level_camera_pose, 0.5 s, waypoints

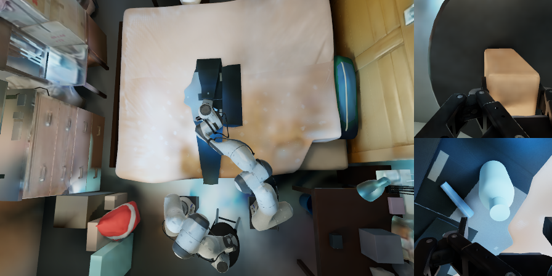R -143 1518 414, -11 98 17, -84 0 -54, 87. L -24 1703 -552, 0 100 1, 99 0 15, 50. Camera 1721, -8 98 16, 100 8 0
R464879353489598517416500446087 L494926112500600501599500515050

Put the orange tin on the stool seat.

R464880354489598517416500446087 L494926112500600501599500515077
